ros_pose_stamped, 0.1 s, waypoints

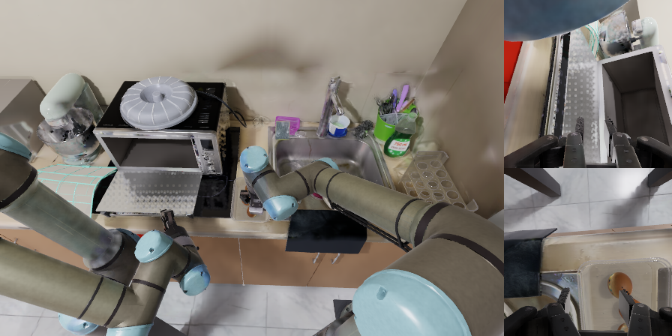R 355 -66 279, 13 -9 -99, 9 99 -8, 56. L 288 263 308, 76 53 -37, 43 0 90, 24. Camera -126 -48 1101, 62 2 -78, 3 -100 0
right_pose: {position: {x: 0.3548, y: -0.0664, z: 0.2793}, orientation: {x: 0.044, y: 0.996, z: -0.042, w: 0.068}}
right_gripper: {position: 0.0564}
left_pose: {position: {x: 0.2880, y: 0.2630, z: 0.3083}, orientation: {x: 0.472, y: 0.680, z: 0.527, w: 0.196}}
left_gripper: {position: 0.0243}

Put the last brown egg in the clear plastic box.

right_pose: {position: {x: 0.3104, y: -0.1476, z: 0.3311}, orientation: {x: 0.045, y: 0.996, z: -0.041, w: 0.068}}
right_gripper: {position: 0.0559}
left_pose: {position: {x: 0.2881, y: 0.2628, z: 0.3084}, orientation: {x: 0.473, y: 0.680, z: 0.525, w: 0.195}}
left_gripper: {position: 0.0254}
